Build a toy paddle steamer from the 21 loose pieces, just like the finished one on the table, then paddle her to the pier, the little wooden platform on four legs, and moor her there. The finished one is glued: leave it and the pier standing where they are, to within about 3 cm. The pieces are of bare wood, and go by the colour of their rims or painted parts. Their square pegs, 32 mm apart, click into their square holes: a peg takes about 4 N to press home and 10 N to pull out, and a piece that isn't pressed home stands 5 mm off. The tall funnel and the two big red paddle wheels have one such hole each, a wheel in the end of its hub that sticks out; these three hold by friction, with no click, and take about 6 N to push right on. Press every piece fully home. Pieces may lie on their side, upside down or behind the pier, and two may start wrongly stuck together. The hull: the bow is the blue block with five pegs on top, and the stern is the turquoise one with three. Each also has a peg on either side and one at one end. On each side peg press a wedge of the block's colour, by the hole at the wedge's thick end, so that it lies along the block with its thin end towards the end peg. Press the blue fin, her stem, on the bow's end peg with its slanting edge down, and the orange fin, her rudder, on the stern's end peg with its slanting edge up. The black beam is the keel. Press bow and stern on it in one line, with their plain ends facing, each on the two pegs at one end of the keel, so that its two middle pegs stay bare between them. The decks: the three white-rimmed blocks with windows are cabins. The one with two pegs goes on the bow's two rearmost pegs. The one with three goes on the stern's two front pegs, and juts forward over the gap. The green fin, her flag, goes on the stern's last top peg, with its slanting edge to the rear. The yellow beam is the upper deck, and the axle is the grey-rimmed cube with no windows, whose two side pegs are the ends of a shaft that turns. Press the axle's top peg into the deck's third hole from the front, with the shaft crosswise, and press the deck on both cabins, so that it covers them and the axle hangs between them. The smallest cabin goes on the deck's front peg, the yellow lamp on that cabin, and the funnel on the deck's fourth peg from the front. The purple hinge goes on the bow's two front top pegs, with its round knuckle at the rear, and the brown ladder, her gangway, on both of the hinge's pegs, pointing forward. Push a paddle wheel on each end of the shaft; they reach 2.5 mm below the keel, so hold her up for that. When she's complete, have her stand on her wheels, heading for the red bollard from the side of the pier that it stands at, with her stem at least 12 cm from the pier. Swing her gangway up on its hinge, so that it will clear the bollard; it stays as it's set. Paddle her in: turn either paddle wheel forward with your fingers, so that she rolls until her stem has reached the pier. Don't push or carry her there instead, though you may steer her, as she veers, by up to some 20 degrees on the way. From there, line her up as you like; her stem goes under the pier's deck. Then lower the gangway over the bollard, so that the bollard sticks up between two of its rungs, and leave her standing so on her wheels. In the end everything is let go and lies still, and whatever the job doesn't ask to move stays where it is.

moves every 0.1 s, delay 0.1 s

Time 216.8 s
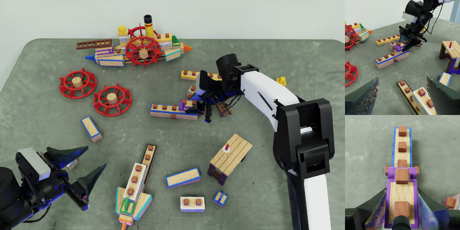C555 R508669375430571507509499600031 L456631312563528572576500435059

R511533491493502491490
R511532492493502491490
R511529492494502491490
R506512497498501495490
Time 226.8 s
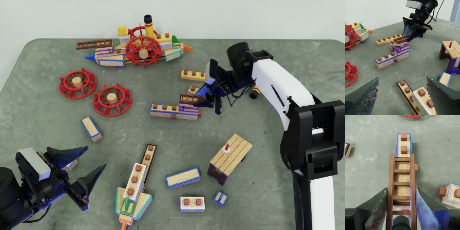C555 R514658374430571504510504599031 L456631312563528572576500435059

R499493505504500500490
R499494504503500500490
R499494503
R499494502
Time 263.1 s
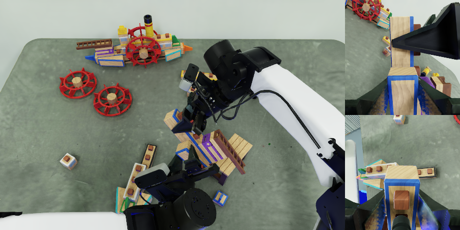C555 R499630332434574487521535592031 L507633319513526596578438506031

hold
L501500501
L501501502
L501501503
L501501503
L501500502
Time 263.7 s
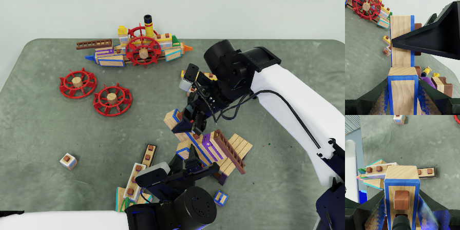C555 R499630332434574487521535592031 L507634320513526596578438506031

L501501503
R499499497499500501490 L501501503
R498498495497500501490 L500502503
R497496491496499502490 L500502504
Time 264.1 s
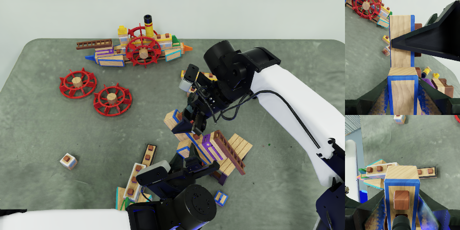C555 R499630332433573487521535591031 L507634321513526596578438506031

R496494488494499503490 L500503505
R495494486494499503490 L500504504500500501490
R494493485493498503490 L500504504
R494493485493498504490 L500504504
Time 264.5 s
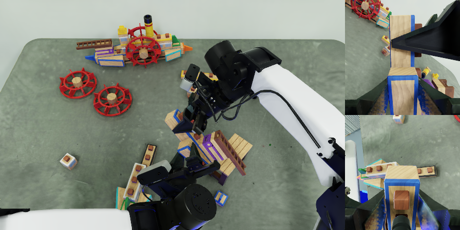C555 R499630332434574487522536591031 L508634322513526596578437506031

R494493486494498504490 L500503504
R496496493498498503490 L500502502
R498498502502499501490 L500499501
R498498501
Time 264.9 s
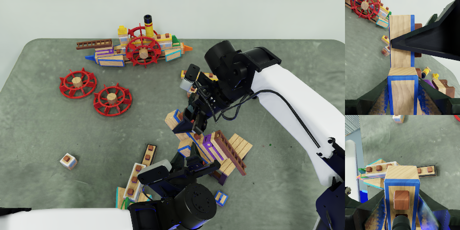C555 R500630332434574487522535591031 L508634322513526596578438506031

R498497499
R498498497
R498498497
R498498497
R498498496
R498498497
R498498497
R498498497
R498499497
R499499498
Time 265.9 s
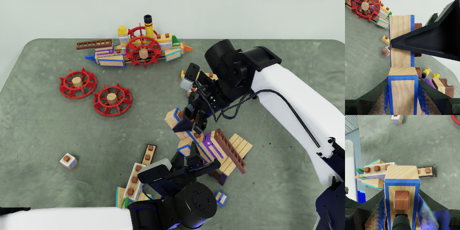C555 R499630332434574488521535591031 L507634322513526596578438506031

R499499498
R499499498
R499499498
R499499498
R499499498
R499499498
R499499498
R499499499
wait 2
R499498498
R499498498 L500501501
R498497493497499502490 L500502502501499499490
R496496488494499503490 L500504503502498500490
R495494485492499503490 L499504504500501500490
R494492483490499504490 L498503504497505500490
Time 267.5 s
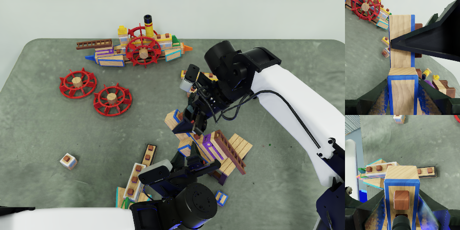C555 R499630332434574487521535591031 L508635322513524596578437506031

R494492483491499504490 L499504504496502501490
R495493482491498504490 L500505504496497502490
R495494482492498504490 L500506505498497502490
R494493482491498504490 L499506504500500500490
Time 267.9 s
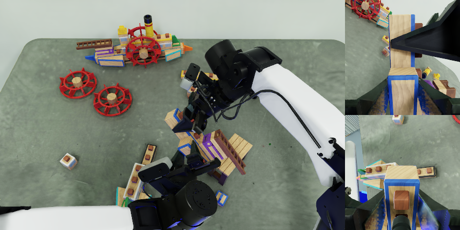C555 R499630332433573487522536591031 L508634323512527596578438507031

R496496492496498502490 L499503503
R499499501501499500490 L500499501500501499490
hold
L500502501
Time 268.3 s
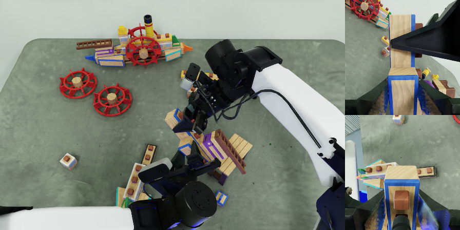C555 R499630332433573487521535591031 L508634323513525596578437506031

L500502501
L500502501
L500502501
L499502501
L500502501
L500502501
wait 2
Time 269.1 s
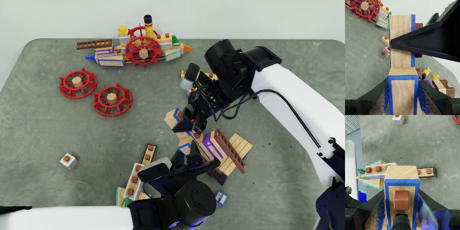C555 R499630332433573487521535591031 L508634323513526596578438506031

hold
L501501500500500500519
L501501500500500500519
L500501500500500500516
R506503509502503498490 L498497499
R506504509502503498490 L498496499
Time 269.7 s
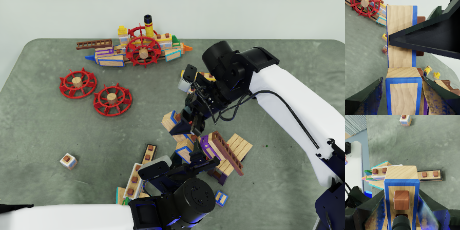C555 R497629330432572484518537591031 L508636324514527595578438506048

R506503508502503498490 L498496499
R505503507503502498490 L498497499
R504502507503501498490 L498495485501499501500
R503502506503501498490 L498494472500500502500
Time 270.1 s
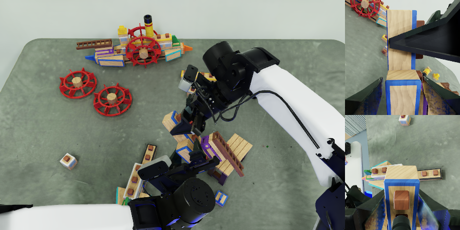C555 R498629330432572485519538591031 L508634322514526595578437506049

R514492513511500501490 L505500469497505509496
R524483520518499503490 L511507475494509515500
R537470527527498505490 L522519484489516523484
R541464528532496505490 L530530490485521528486
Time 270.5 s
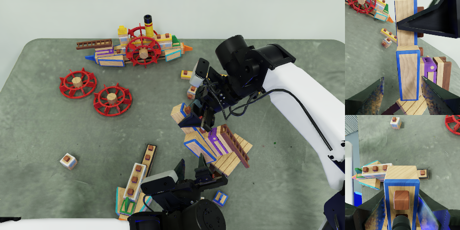C555 R506624337430571498519521596031 L513635313519535592586449501040

R547460526536496502490 L531537491483525532492
R549457522539495500490 L528539490482527532500
R549454515540496497490 L524540487481529530500
R548452511540498496490 L520540484481529529500
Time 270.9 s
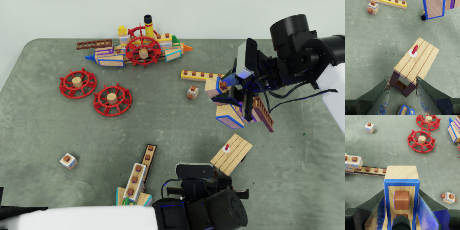C555 R526608345429564528517477596031 L524649310528563572596481479032

R541447500537501496490 L514535482482528525500
R536443492535504496490 L510532481482526521500
R529439481533507498490 L506528486486519515500
R526439475532509499490 L504526490490513510500
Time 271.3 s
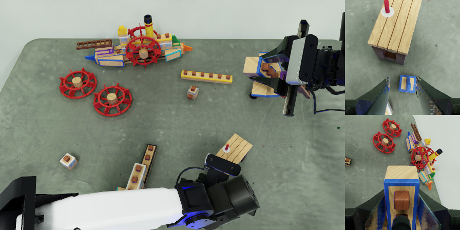C555 R541588342434549557520439577031 L529660304527584547588498453032

R522441468531510500490 L501516494495507506500
R521443465531511500490 L501506498498503502500
R517462465523511502490
R515478466517511504490
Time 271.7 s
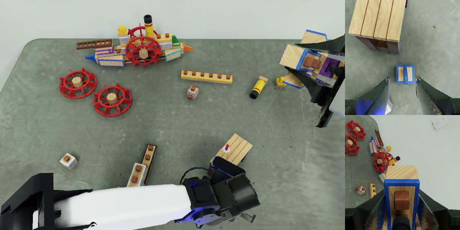C555 R548569327441524577529417548031 L529664302526587542585500448032

R510513474503510509490
R507537480494509513490
R506554485487508516490
R506559487485508517490
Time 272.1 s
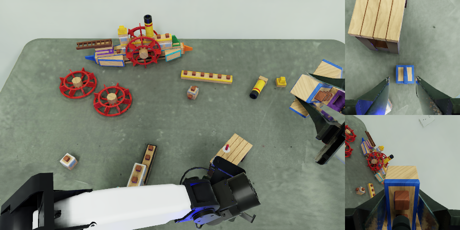C555 R550583317445522581545426550031 L529664302526587542585500448032

R504559488486507517490
R502559488486507517490
R502553490488506516490
R502548492490506514490
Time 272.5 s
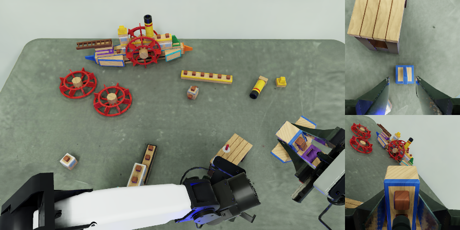C555 R551609312447529580563451560031 L529664302526587542585500448032

R502537495493505511490
R502530496494504509490
R502512499499503505490
hold
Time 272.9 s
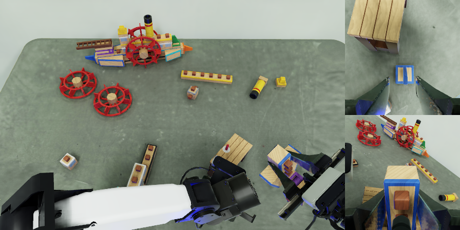C555 R551624310447532579571467562031 L529664302526587542585500448032

R501492502504501499490
R501493502503501499490
R501494502503501499490
R502495502503501499490
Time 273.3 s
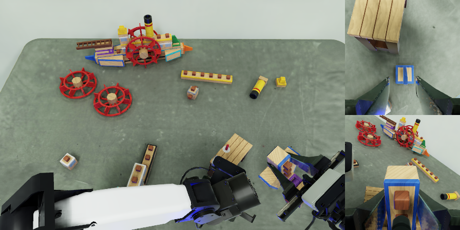C555 R551622310447531579572466561031 L529664302526587542585500448032

R501497502
R501499501
hold
hold
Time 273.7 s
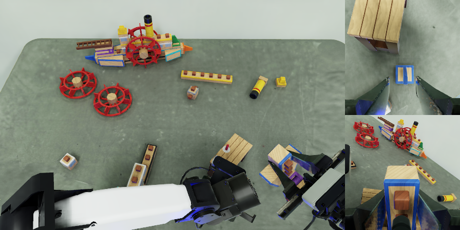C555 R552622310448529580572464560031 L529664302526587542585500448032

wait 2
L502508501500501501500
L505516502
L504522503
L503523503
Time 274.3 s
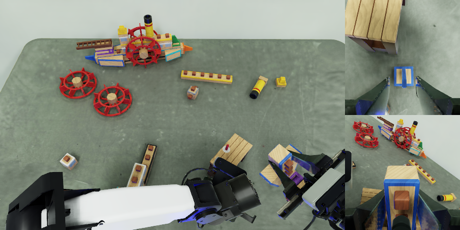C555 R552622310448530580572464560031 L530669303525587541585500447032

L502518503
L502513502
L501506501500501499467
L500503500499501500468
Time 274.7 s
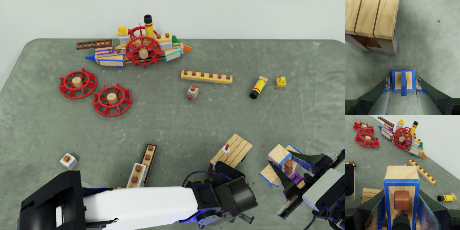C555 R552622310448529580572465560031 L531675304526587541585500447018

L499501500499500500482
L499500499500500500495
L499501499500500500495
L499501499500500500495
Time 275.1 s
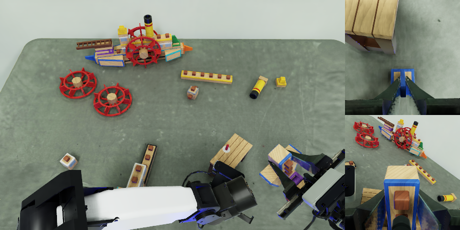C555 R552622310448529580572465560031 L531675304526587541584499447005

hold
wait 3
L498484501500498500495
L496468502499496499495
L488454506497486493495
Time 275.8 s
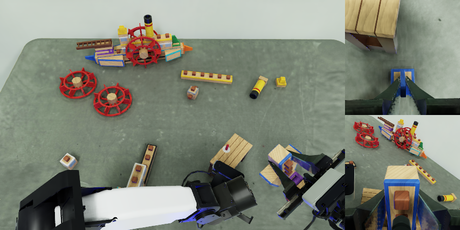C555 R552622310448529580572465560031 L530670304526588541585499447005

L479452510495477488495
R496498504492500507490 L469457514492467484495
R492495508485500515490 L463461514491462481495
R488493513476502523490 L460465513490459479495
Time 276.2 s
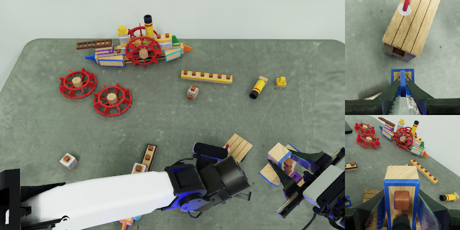C555 R550621312445532577573475563031 L521653308528586544596479481005

R486493516470503526490 L459466512490459478495
R483496520465505527490 L457468510490459477495
R482500521463506527490 L456470508490459477495
R479503523461508526490 L456473505490459477495
